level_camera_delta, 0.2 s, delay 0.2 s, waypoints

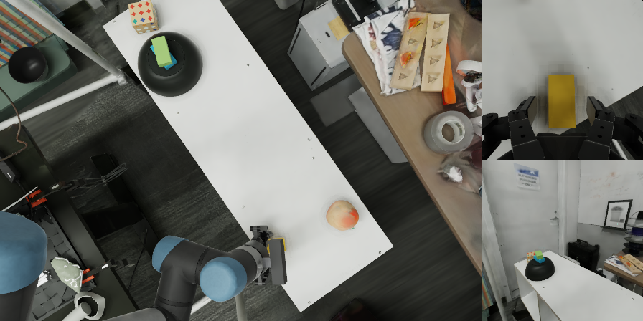R 69 983 -175, 37 93 4, 9 0 -100, 56. Camera 1026, 0 100 4, 100 0 0

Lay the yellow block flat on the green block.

R502514500500498500501
